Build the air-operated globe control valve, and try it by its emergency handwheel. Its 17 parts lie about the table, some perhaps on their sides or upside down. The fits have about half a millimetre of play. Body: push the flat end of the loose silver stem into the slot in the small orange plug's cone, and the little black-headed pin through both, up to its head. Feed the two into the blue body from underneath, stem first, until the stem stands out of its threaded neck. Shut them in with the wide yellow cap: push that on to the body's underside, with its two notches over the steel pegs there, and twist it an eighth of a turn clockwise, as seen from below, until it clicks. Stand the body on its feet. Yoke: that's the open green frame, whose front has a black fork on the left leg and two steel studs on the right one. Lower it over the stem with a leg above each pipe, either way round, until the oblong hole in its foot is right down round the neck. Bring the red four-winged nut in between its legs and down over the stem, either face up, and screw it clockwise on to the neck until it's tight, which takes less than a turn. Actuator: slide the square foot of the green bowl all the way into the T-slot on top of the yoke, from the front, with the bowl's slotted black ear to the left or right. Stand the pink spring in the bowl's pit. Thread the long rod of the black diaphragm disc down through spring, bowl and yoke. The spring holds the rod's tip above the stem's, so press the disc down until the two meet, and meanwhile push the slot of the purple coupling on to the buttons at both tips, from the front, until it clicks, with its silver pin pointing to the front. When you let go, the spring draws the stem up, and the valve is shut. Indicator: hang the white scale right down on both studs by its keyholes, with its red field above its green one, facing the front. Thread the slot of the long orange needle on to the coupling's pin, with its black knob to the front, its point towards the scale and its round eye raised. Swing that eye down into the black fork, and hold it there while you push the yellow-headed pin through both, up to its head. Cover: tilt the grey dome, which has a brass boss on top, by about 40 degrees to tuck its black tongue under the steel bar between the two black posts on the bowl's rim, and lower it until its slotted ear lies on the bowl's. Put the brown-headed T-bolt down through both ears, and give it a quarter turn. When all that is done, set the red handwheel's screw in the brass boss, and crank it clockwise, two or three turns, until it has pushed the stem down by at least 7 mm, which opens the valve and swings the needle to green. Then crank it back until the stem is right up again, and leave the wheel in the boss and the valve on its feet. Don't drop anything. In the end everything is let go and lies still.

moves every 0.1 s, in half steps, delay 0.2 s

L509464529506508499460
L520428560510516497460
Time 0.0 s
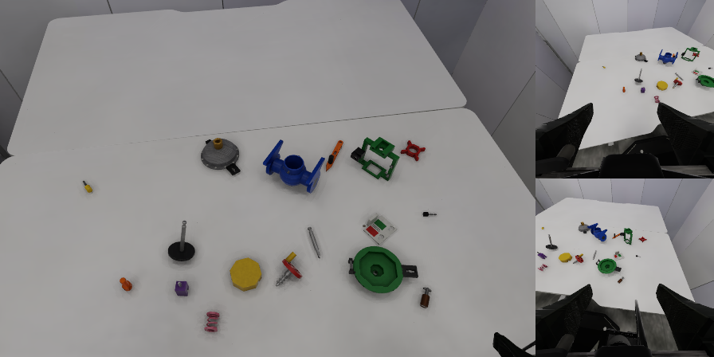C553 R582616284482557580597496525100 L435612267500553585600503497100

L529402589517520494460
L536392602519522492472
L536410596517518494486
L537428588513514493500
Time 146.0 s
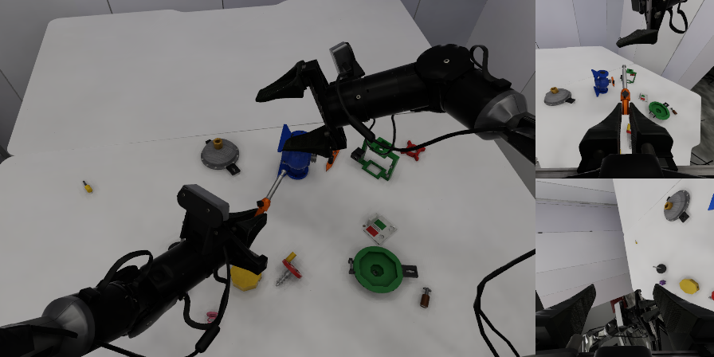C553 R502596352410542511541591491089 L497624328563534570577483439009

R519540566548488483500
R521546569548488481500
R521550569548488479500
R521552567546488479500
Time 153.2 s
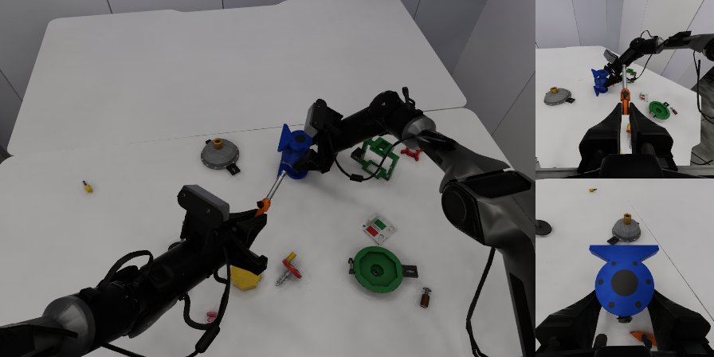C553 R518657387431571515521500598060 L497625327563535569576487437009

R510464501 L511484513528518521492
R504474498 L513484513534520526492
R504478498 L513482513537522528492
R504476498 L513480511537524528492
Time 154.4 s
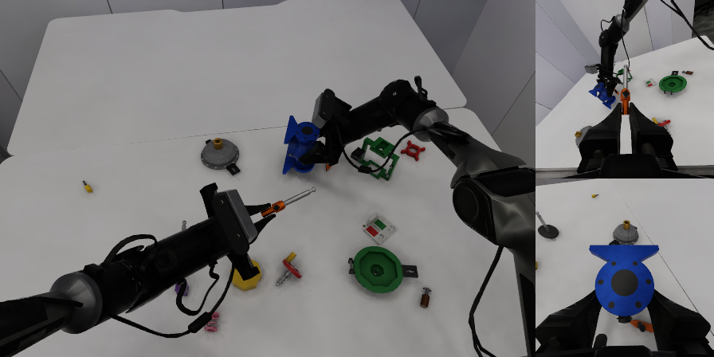C553 R520651386431571515521500598060 L501624330571534562543548424009

R555464453492508501490 L507486507527516515492
R552468445492506503490 L507486507527516515492
R546472441490506503490 L507486507527516515492
R541474438492504503490 L507488509527516515492
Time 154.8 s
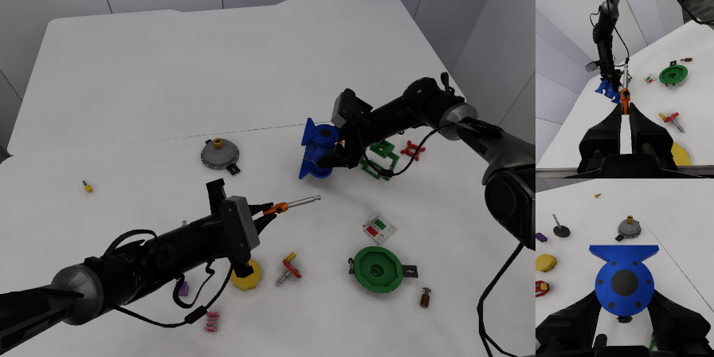C553 R531645377433573513526506596060 L501624331573534559528564428009

R537474433491504505490 L507488507527516515492
R533476431491504505490 L505488507527516515492
R528478426491504505490 L505488507527516515492
R524480422493502505490 L505490507526518517492
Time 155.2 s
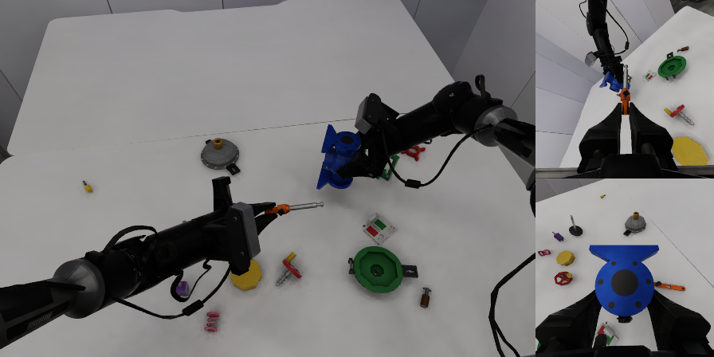C553 R538641368433573512529510595060 L502625331575534557517573434009

R518482421493502505490 L505490507525516515492
R510480421498500504490 L505490507527516515492
R501480418 L505490507527516515492
R496480421502496502490 L503490506527518515492
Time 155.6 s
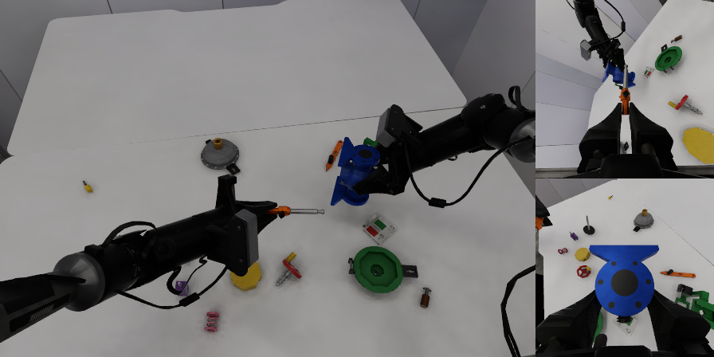C553 R543636353432573511531514594060 L502625332576535554502583444009

R486478426508494501490 L504490504517512510492
R475476431514490501490 L504488504510506503492
R468478436516488502490 L504488504506502499492
R472486457512492501490 L504488504
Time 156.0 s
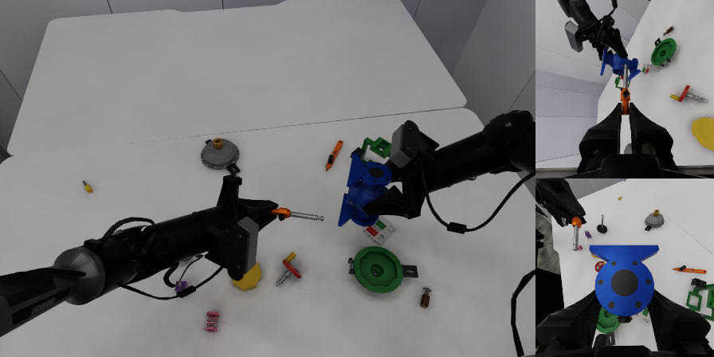C553 R543632341432572511529512595060 L502625332578536552492587451009

R473490465510492501490 L504488504
R477492471512494499490 L504488504
R477492471512492499490 L502488504
R478494476510494501490 L502490504
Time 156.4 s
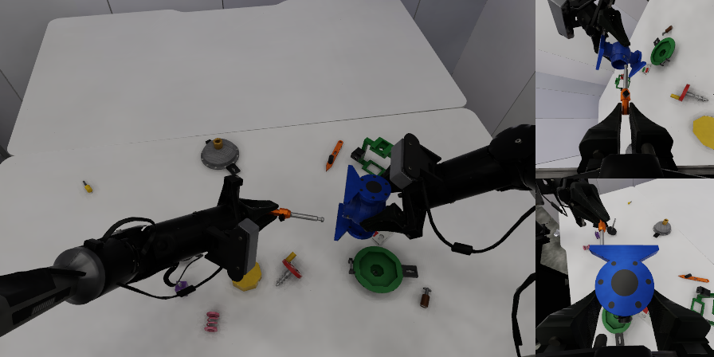C553 R539628332431571513523504597060 L502625332578536552491588453009

R482496482508494501490 L502494504
R483498486506496501490 L500496502
R485498488506496501490
R485500488506496501490
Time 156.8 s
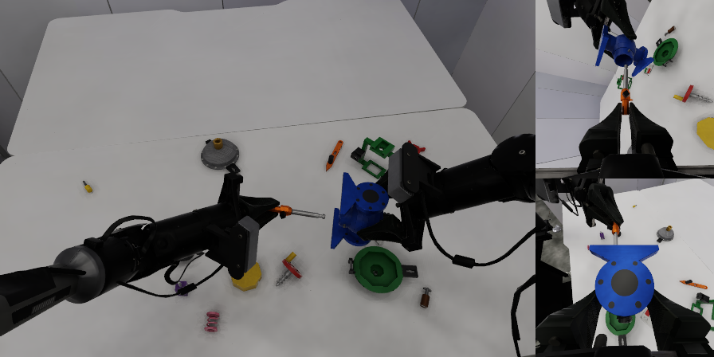C553 R537626328431571514520500598060 L503624332578534552492588454009

R485500488504496500490
R487500489504498500490
R488502495
R492504499
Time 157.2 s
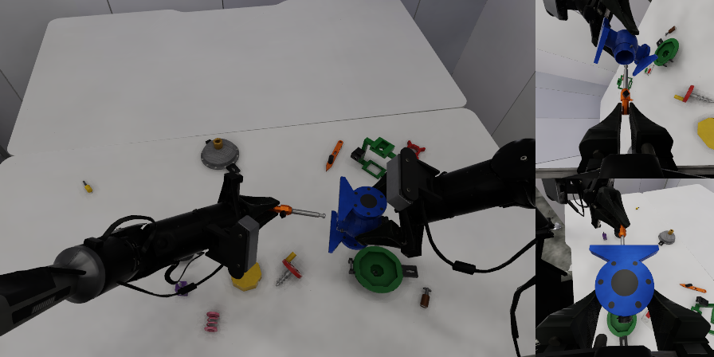C553 R535625325431571515517496598060 L503624332578534552492588454009

R494506501
R494506503
R494506503
R494506503
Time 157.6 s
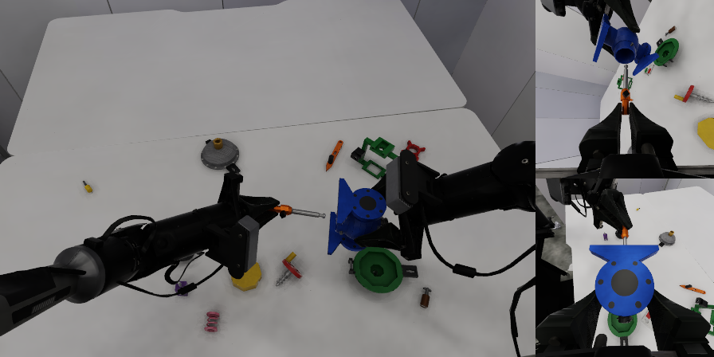C553 R535624325431571515517495598060 L503624332578534552492588454009

R496506502
R498506502
R498504502
hold
hold
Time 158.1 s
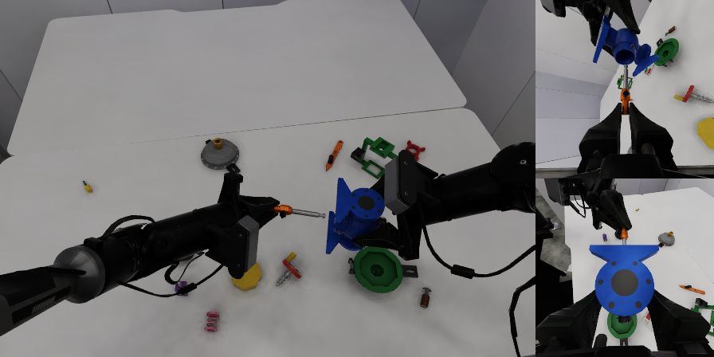C553 R535625325431570516517495598060 L503624332578534552492588454009

hold
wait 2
L503506506498506496492
L505512511499512490492
L511514511497514490492
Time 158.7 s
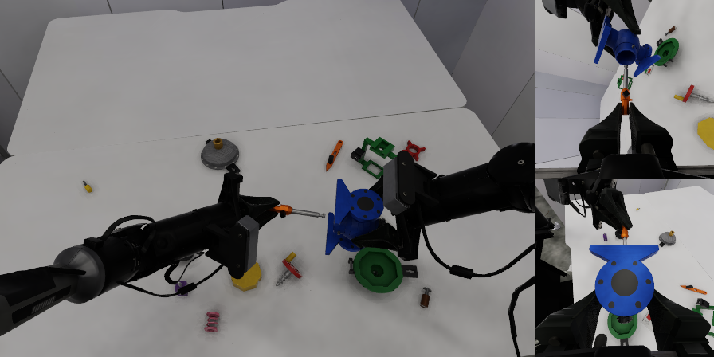C553 R534625325431570515517496598060 L503624332578534552493588454009

L517514506497514492492
L524506499499510494492
L527502495498506496492
L529500493
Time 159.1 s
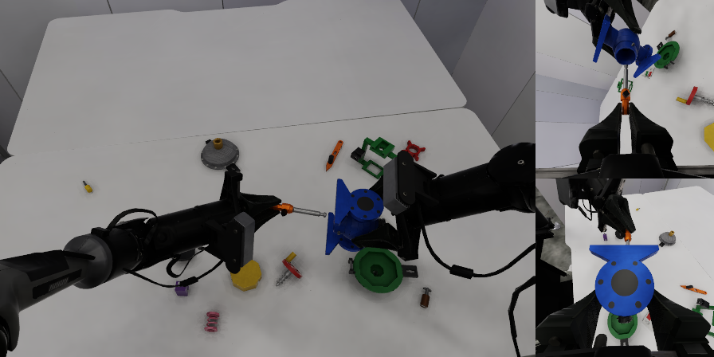C553 R534625325431570515517496598060 L504626334583530547495588453009

L531498491
L531500493
L531502495
L528504497
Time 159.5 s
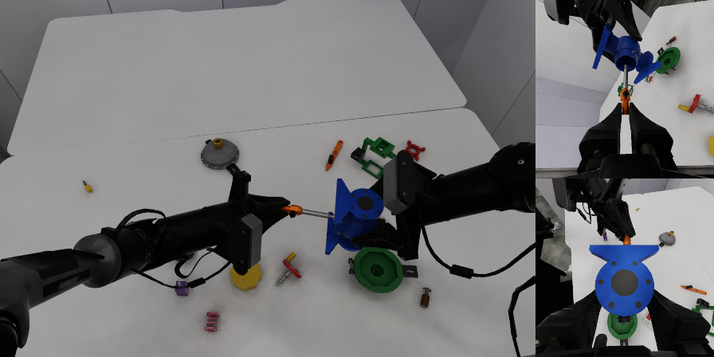C553 R534625325431570515517496598060 L508625333585528545495588453009

L528504497
L520506498
L518506500
L518506498
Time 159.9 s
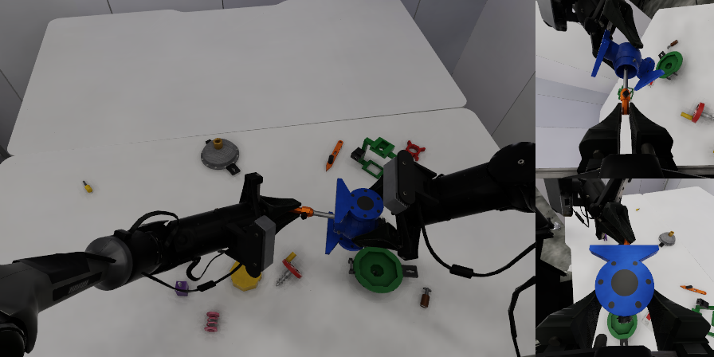C553 R534625325431570515517496598060 L512625332584528545496588453009

L520504498
L520504498
L520504498
L521504496
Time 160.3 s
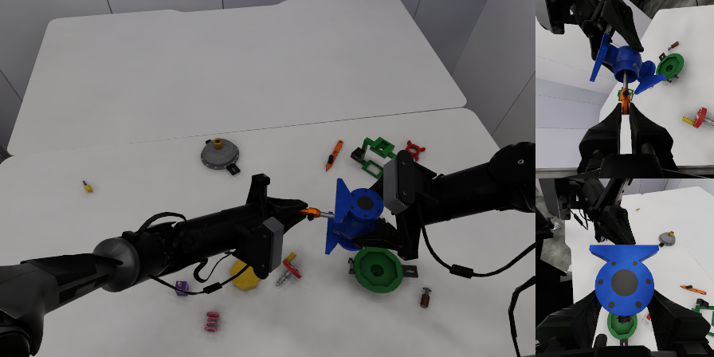C553 R534625325431570515517496598060 L514625332584528545495588453009

L516506498
L510506499
L506506501
L506506501
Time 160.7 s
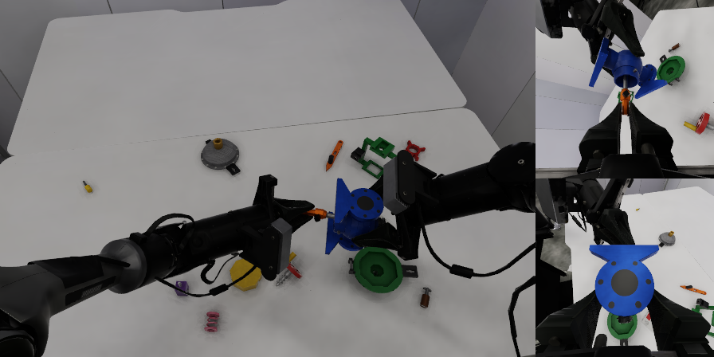C553 R534625325431570515517496598060 L517625331584528545495588453009

L506506501
L506504501
L504504500
hold
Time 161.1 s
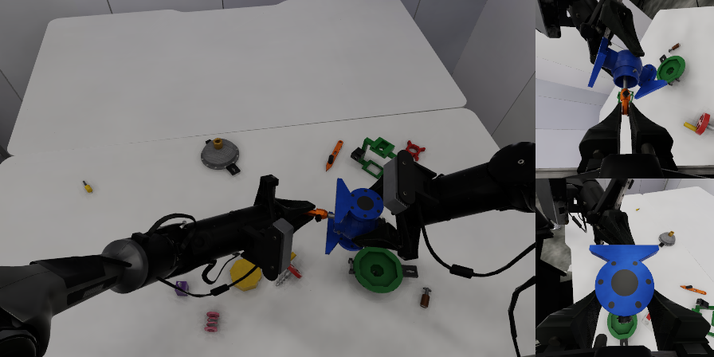C553 R534625325431570515517496598060 L517625331584529546495588453009

hold
hold
hold
hold
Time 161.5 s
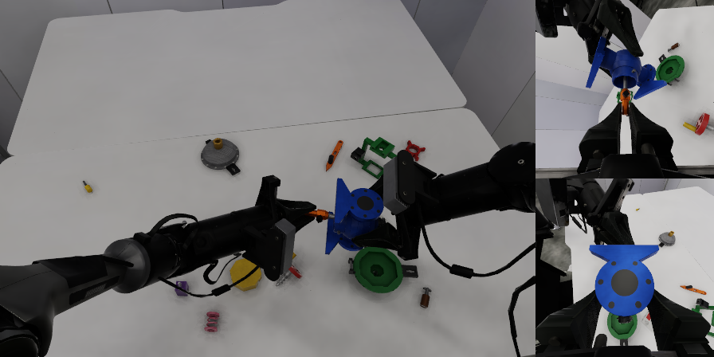C553 R534625325431570515517496598060 L518625331584530545495588453009

hold
L504500498
L506498499
L506498499
L506500499
L506500499
L506500499
L506500499
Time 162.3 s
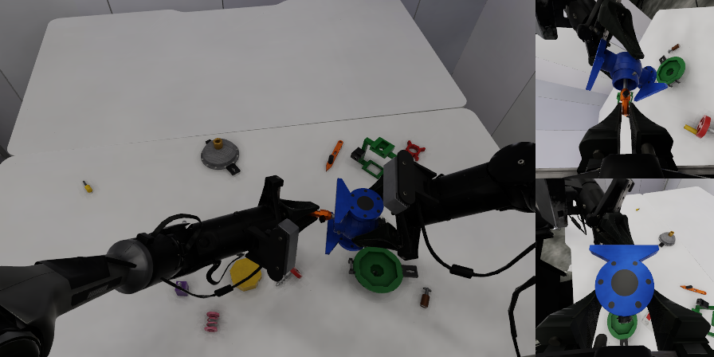C553 R534625325431570515517496598060 L519625331584530545495588453009

L504500498
hold
hold
hold
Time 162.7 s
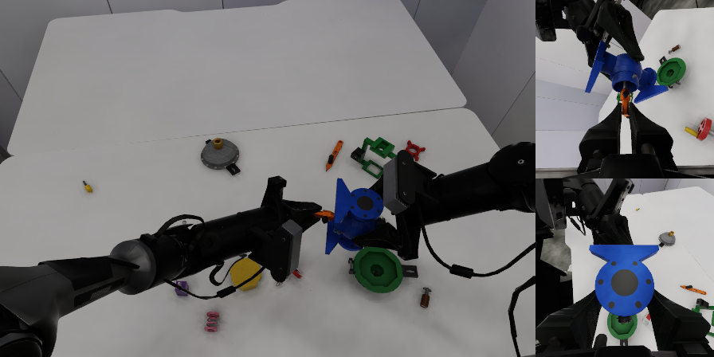C553 R534625325431570515517496598060 L520625331584530545495588453009

L506500499
L512500497
L510500497
L510500497
L512498497
L510498499
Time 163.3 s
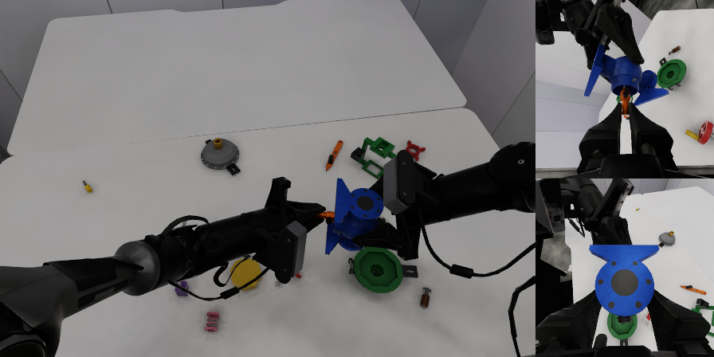C553 R534625325431570515517496598060 L521625330584530545494588453009

L512498499
L514500497
L512500497
L515498495
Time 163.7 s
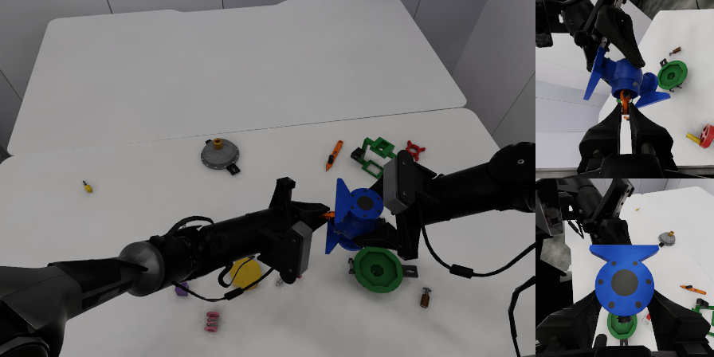C553 R535625326431571516518495598060 L523625330583530546494588453009

R498500496 L515498493
R498500496 L517498492
R496498496 L500500500500500500492
R496500496
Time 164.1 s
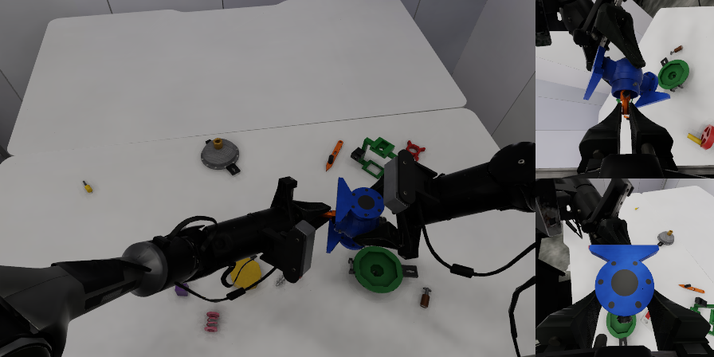C553 R535625326431571516518495598060 L523625331583530547495588453009

R496500496
R496500496
R496500496 L496500500500506498492
R496500496 L492500503500510498492
R496500496 L490500503500508498492
L488500503
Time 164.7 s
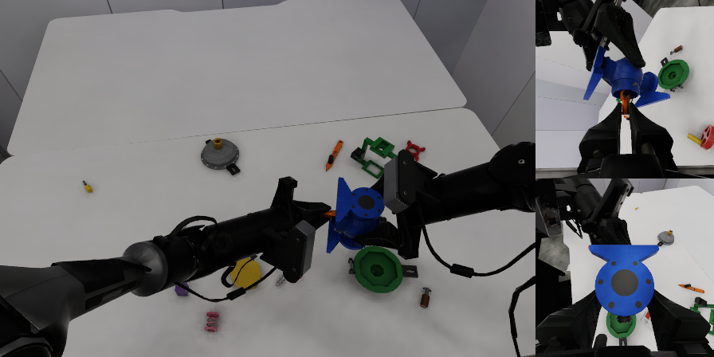C553 R535625326431571516518495598060 L523625331584530545494588453009

L485502505
L481504506
R504502498 L477506506
R504502498 L475506507
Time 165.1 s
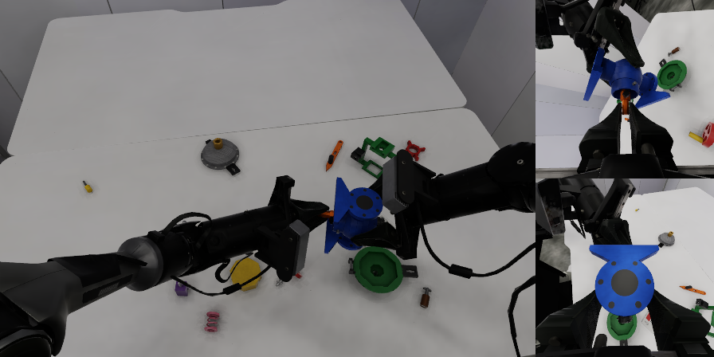C553 R534625326430570516518496598060 L522625331585529543493589454009

R506504501 L471508509
R508504501 L469508511
R506504501 L471508511
R508504503 L472508513496494502492
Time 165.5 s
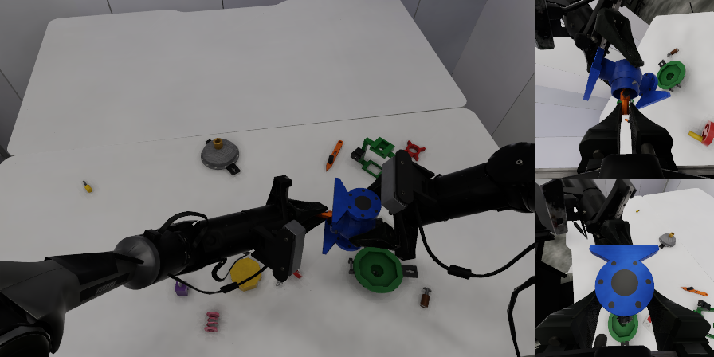C553 R533624325430570515517496598060 L522625330586529542493589454009

R508504503 L472508513496494502492
R508504503 L472508513498494502492
R510504505 L472508515498494502492
R510504505 L472508515498492502492
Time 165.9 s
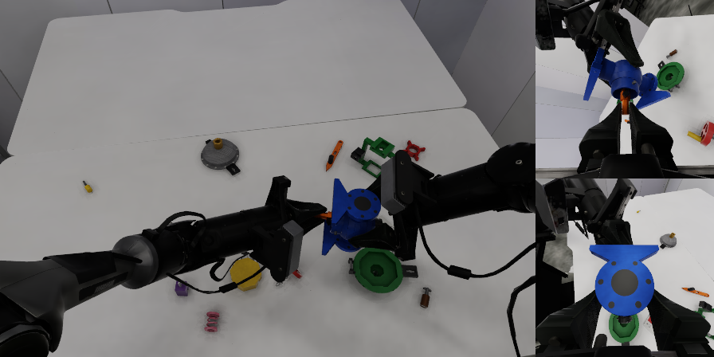C553 R533624325430569514517497598060 L521625330587528541493589454009

R510504505 L474508515498492502492
R510504505 L474508515498492502492
R510504505 L477506512498492504492
R510504505 L483504508495490506492
R510504505 L487504505495490506492
R510504505 L492502503495490508492
R510504505 L487502505495490506492
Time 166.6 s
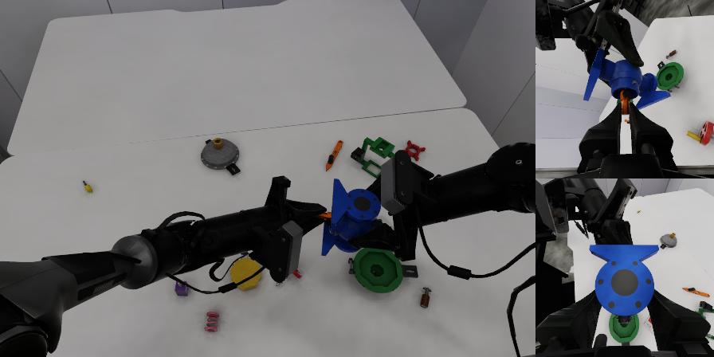C553 R533624325429569514517497599060 L521624329586529541492588454009

R508504505 L483502504496492504492
R508502505 L477504508496492504492
L479502504496496502492
R496496504 L482498500
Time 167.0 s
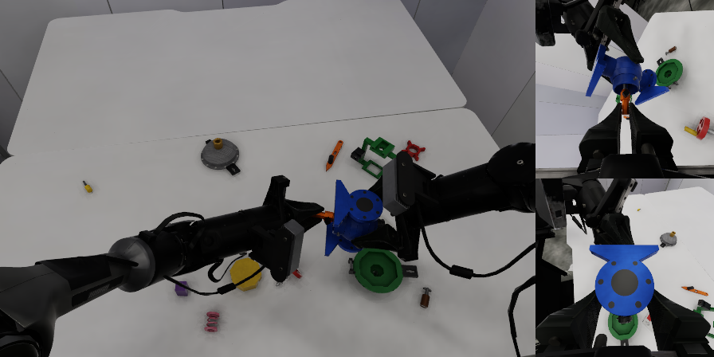C553 R535625325431571514516496599060 L519625331584532544491588452009

R496496504 L484498496
R496496504 L486496495
R496496502 L489494493
R496496502 L489492493
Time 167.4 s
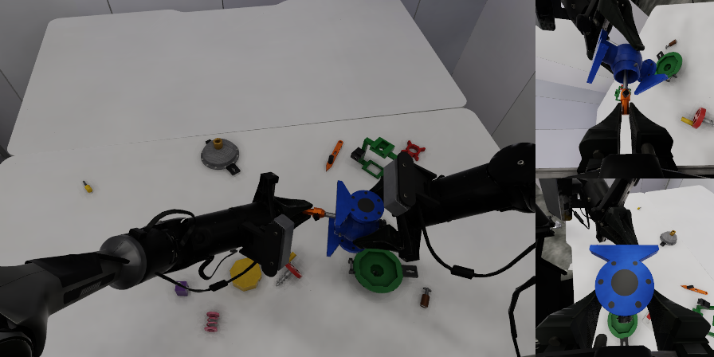C553 R535625325431571514516496599060 L516626332582534545491587451009

R496496502 L489492493
R498496504 L495492491
R498498504 L501492488
L505492486
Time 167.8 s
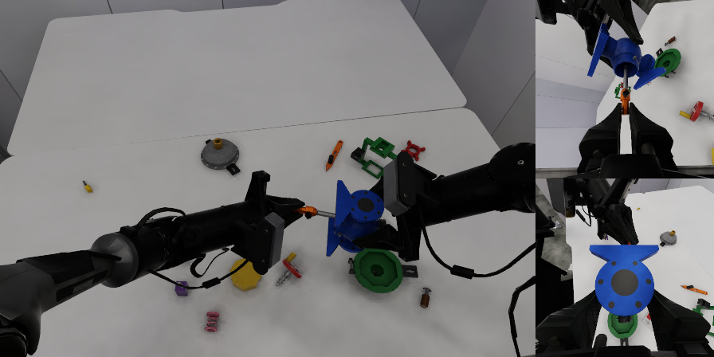C553 R535625325431571515517496599060 L512626333582534546491587451009

L505492488
L507492489
L507492489
L505492490
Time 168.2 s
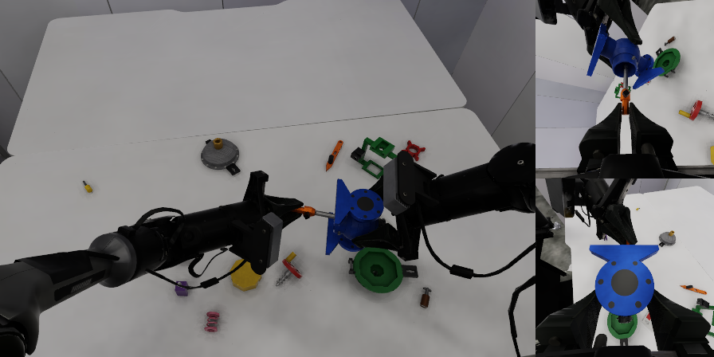C553 R535625325431570515517496598060 L512626333582534545491587451009

L503496494
L502498496
hold
hold
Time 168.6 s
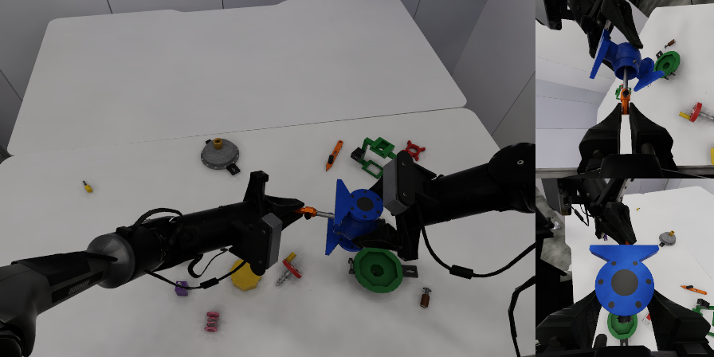C553 R534625325431570515517496598060 L513625332583533544492587451009

hold
L504504498502500496492
L510508497505500492492
L514506497505500492492
L518506498
L518506498
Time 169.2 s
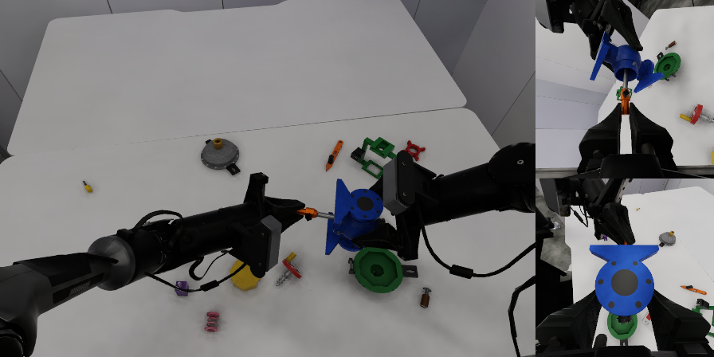C553 R534625325431570515517496598060 L513625332584530545494588453009

L518506498
L520506498
L518506500
L512506503
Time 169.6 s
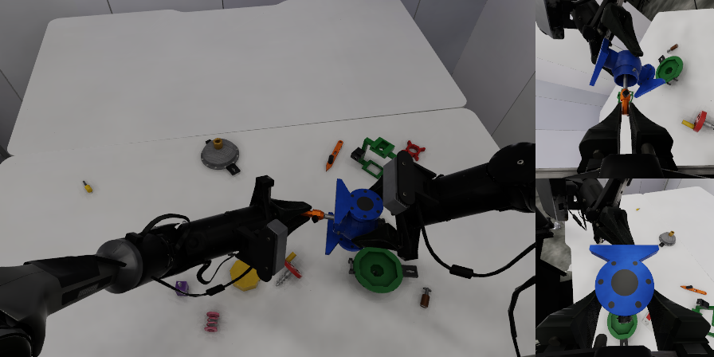C553 R534625325431570515517496598060 L516625330585528544495588453009

L505508507
L503508508
L503506508
L503506508
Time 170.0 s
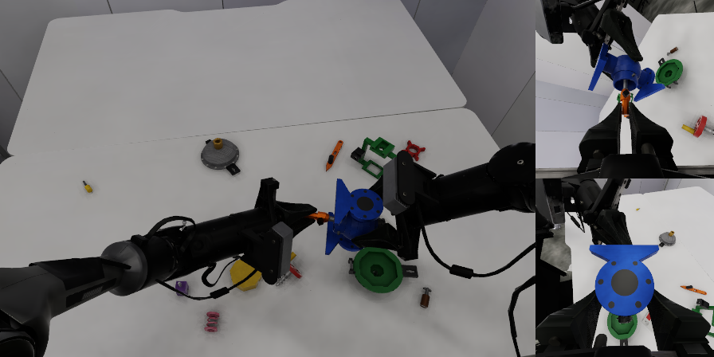C553 R534625325431570515517496598060 L517625330585528544496588453009

L501504506
L502502504
hold
hold
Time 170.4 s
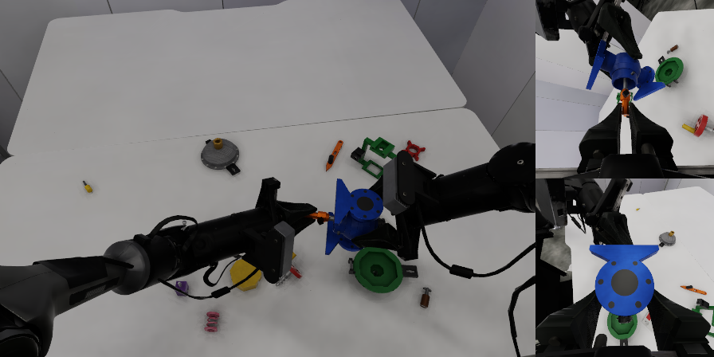C553 R534625325431570515517496598060 L518626330585529545495588453009

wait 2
L502500502
L502500502500502500492
L504500502
L504500498
L506500497
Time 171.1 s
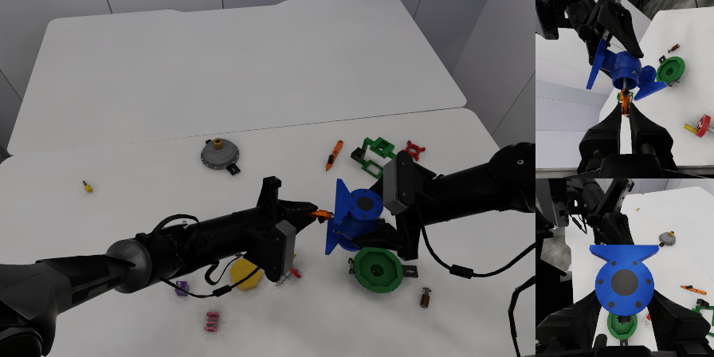C553 R534625325431570515517496598060 L518625331585528545495588453009

L506502497
L506502497
L506502499
L504500498
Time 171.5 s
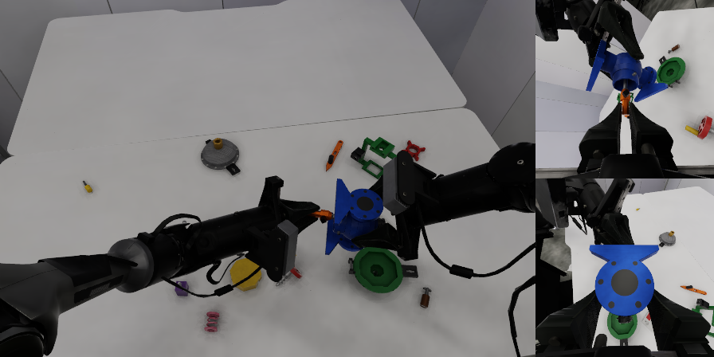C553 R534625325431570515517496598060 L519626331585529544495588454009

hold
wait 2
L506498499
L512498497
L510498497
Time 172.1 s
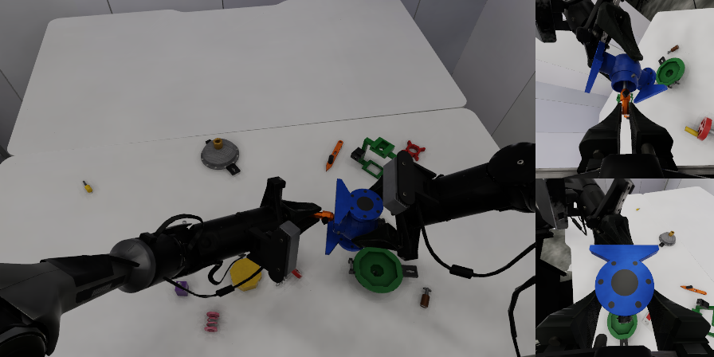C553 R534625325431570515517496598060 L520626331585529544494588454009

L512500497
L512500497
L510500499
L512500499
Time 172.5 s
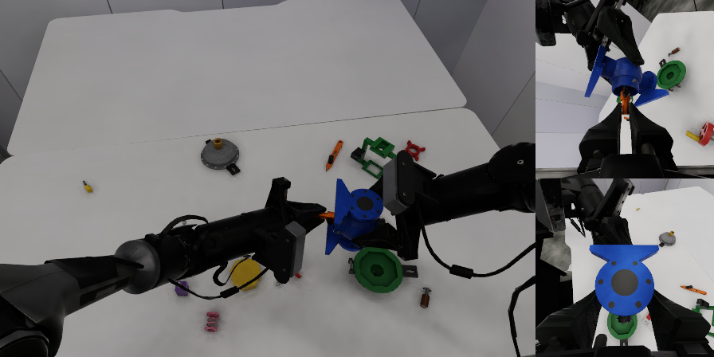C553 R534625325431570515517496598060 L522625330585529544495588453009

L514500499
L512500497
L513500493
R499500494 L515498492
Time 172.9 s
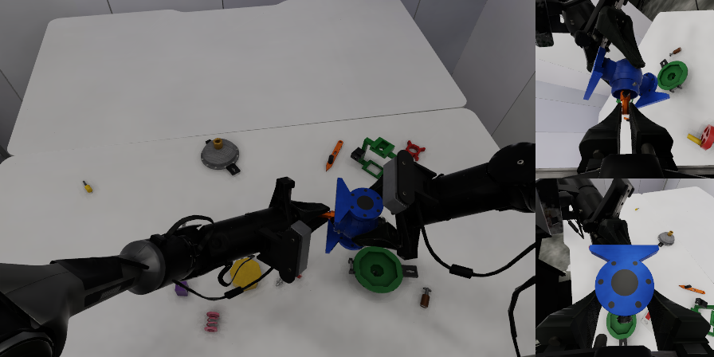C553 R535625326431571516518495598060 L523625331584529545495588453009

R499500494 L517498492
R499500494 L517498490
R497500494 L500500500500500500492
R497498494
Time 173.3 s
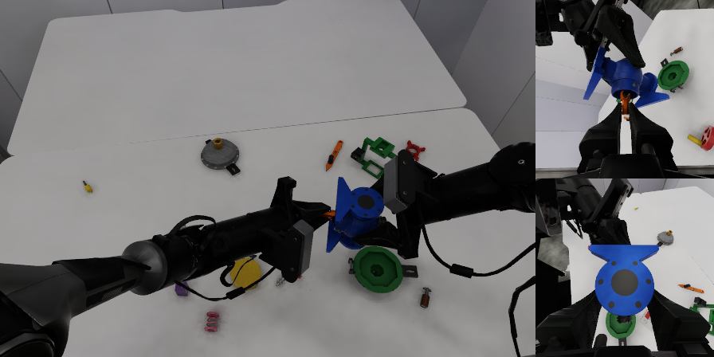C553 R535625326431571517518495598060 L523625331584530546495588452009

R497498494
R497498494
R497500494 L498500500502506498492
R497500494 L496500500504510498492
R496498496 L494500501504510496492
L494500501502508498492
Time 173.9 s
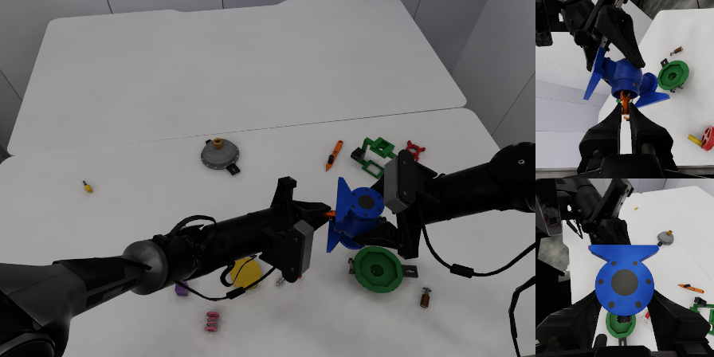C553 R535625326431571516518495598060 L523626331585529544494588453009

L496500504
L496500504
L498500504
L498500504
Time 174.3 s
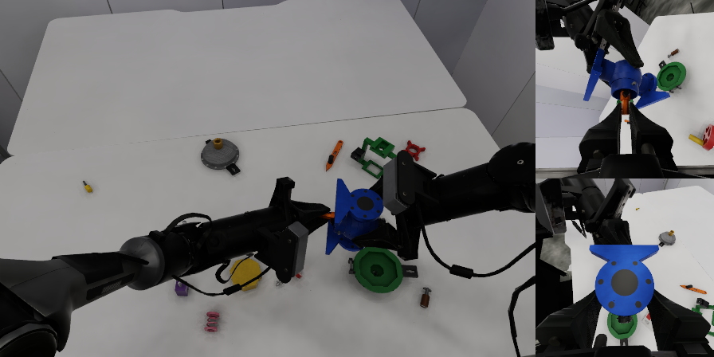C553 R535625325431571515517496598060 L523626330586528542493589454009

L498500504
L498500504
L498500504
hold
hold
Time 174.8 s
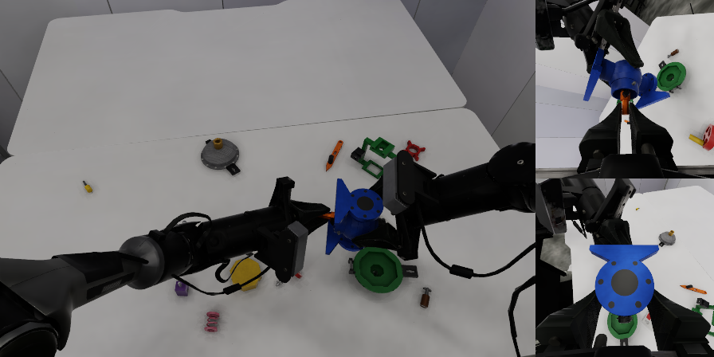C553 R534625325431571515518496598060 L523625330587528541493589454009

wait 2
L504500498
L508498497496500500492
L508498497
L510498497
L512498497
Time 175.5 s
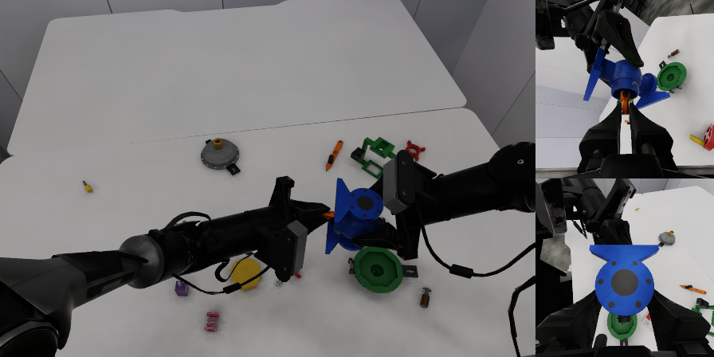C553 R535625325431570516518496598060 L523625330587528541494588453009

L513500495
L515498495
L517498494
L519498494
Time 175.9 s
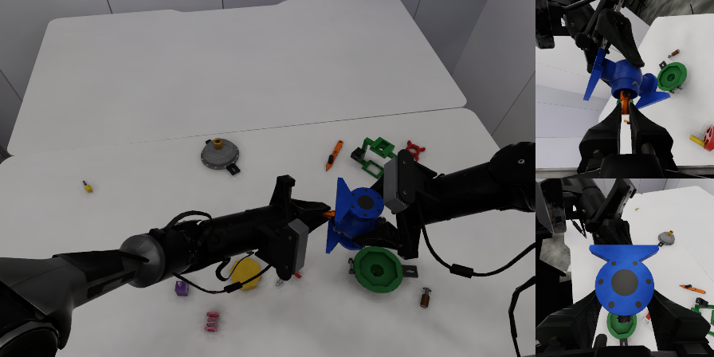C553 R535625326431570516518496598060 L523625331587528541494588453009

L517498492
R498502496 L517498492
R496502496 L515498490
R496500496 L500500500500500500492
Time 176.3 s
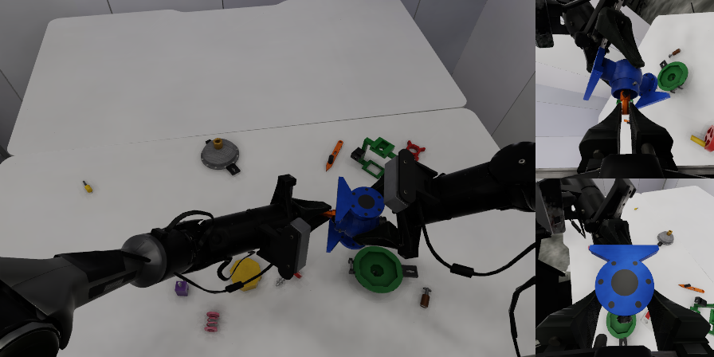C553 R535625326431571516518495598060 L523625331586529542494588453009

R496500496
R496500496
R496500496 L504500496
R496500496 L500498498500506498492
R496500496 L494498499500510496492
R498500496 L492498499500508496492
L488500501
L486500503
